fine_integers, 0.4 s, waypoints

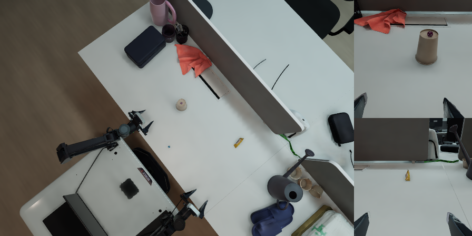R 246 -288 157, 100 9 -4, 9 -100 -4, 88. L 299 263 150, 95 -1 -33, -2 -100 -1, 82. Camera 313 4 1383, 9 11 -99, 77 -64 0
24622,-28759,15654,-21981,-507,-21106,8780,29897,26319,15047,-25580,320,-18226,8163

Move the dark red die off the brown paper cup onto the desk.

24622,-28759,15654,-21981,-507,-21106,8780,36264,24377,15845,-27681,-1251,-14349,5757
